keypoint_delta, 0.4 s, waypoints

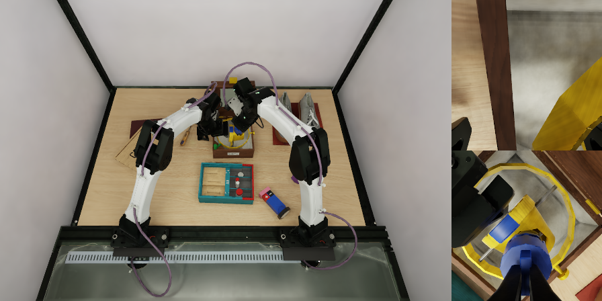R 66 814 594, -19 95 26, 68 -6 73, 7. L -32 917 605, 31 95 9, 95 -31 0, 89. Camera 961, 1 86 50, 100 -1 0

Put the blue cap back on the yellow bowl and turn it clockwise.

R498505501508499507498500496 L499499501504499499496502501
